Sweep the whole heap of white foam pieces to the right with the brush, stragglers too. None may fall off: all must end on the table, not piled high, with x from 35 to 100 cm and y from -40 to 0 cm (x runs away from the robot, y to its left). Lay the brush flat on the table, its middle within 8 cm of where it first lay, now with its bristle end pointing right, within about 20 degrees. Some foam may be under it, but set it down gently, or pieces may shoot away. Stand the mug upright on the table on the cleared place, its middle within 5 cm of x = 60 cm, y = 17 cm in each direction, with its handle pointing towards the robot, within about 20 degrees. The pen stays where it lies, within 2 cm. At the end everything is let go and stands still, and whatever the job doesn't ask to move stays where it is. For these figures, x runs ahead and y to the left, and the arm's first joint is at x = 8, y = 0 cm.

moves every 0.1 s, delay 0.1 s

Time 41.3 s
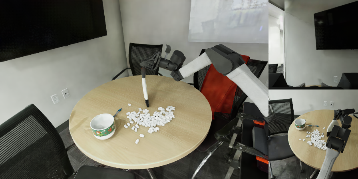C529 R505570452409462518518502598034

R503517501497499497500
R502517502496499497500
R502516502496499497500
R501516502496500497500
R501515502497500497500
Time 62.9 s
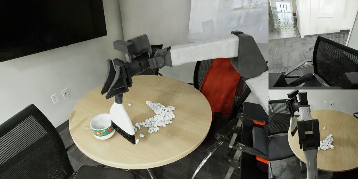C529 R471562352418514444443494582033

R493561498498502489490
R493561498498502490490
R494560499498502490490
R495560499498502489490
R496558500498502489490
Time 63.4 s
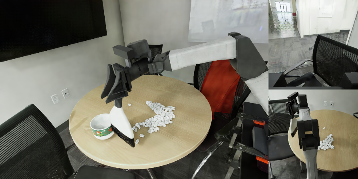C529 R470566351418514444443494582033

R496555500498502489490
R496552499498502489490
R496550499498502490490
R496550499498502490490
R496550499498502490490
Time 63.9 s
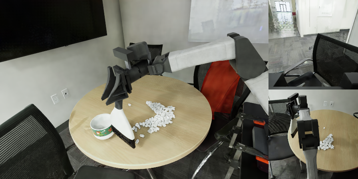C529 R470568351418515444443495582033

R497545500498501490490
R499529500499501494490
R500509501
R501497501
R501497500
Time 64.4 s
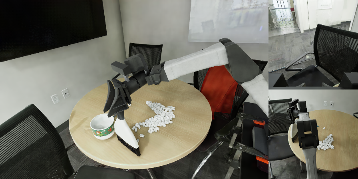C529 R469581351419521445444502583033

R502499503
R503501506500502501490
R507502516
R513504526500504499490
R518504536500505498490
R521505549500506498490
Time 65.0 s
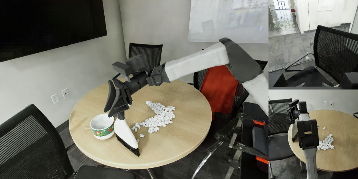C529 R471581352419519445444500583033

R516505543500506498490
R517505543501506498490
R519506542501506498490
R517505534501505498490
R520505540501506498490
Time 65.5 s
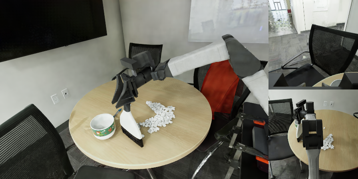C529 R476581365416519449448500585033

R523506544501506497490
R521506540501506497490
R524506544501507498490
R526505544501507498490
R525505541500506498490
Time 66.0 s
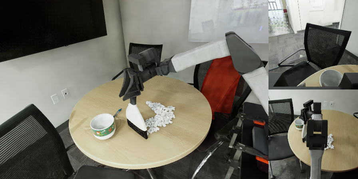C529 R482581377414519453452501588033

R527505544500507498490
R529505545501507498490
R527505541501507498490
R528505543501508499490
R530505543501508499490
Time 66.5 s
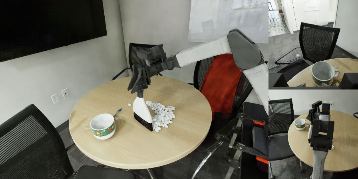C529 R491581391412519457457501590033

R528505540501507498490
R531505542501508498490
R533504542501508499490
R532504538501508499490
R534504539501509499490
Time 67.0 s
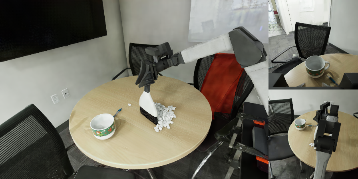C529 R500581403409519463462501593033

R536504539501509499490
R533504536501508498490
R535504538501508498490
R536503538502509499490
R531503535502508499490
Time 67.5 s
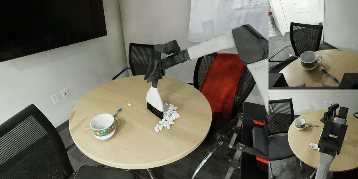C529 R512581416407518469469502595033

R528498531501508499490
R525493527502507499490
R516477519502506498490
R510461514502506499490
R503452510504505501490
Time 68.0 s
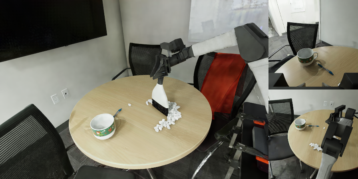C529 R519581421406520472473505596033

R499444506506503503490
R499448504506502504490
R500456504506501505490
R502466502505501505490
R502468501505500504490
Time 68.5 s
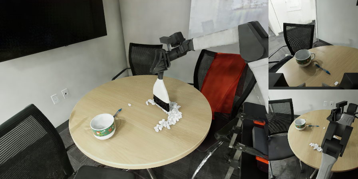C529 R519574423406522476477506597033

R502469501505500504490
R502468502505500505490
R502471501506500505490
R502477499504500504490
R501484499503499503490
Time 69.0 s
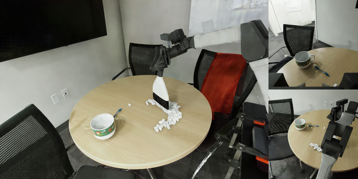C529 R519569423405521477477503597033

R500493500
hold
R501504499
R501504500
R501505500
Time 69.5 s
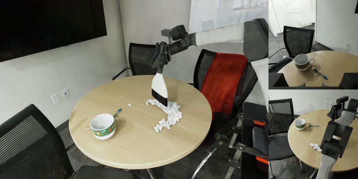C529 R519565423405519477476500597033

R500505500
R500505501
R501505501
R501505501
R500505501
R500504501
R500505501
R500504501
R500505501
R500504500
R500504500
R497503490
R493501479499499499490
R490499465499496498490
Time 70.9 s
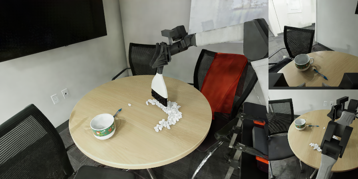C529 R519567423405519476476501597033

R487488454500493499490
R484480447502490500490
R490480460503493501490
R492486463503492501490
R492491460503490500490
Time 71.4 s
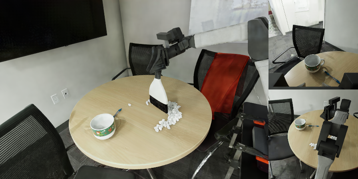C529 R514567408408521467467503594033

R491493454502488500490
R490490457503488501490
R490489455503487502490
R491490455503487502490
R489489452504486503490
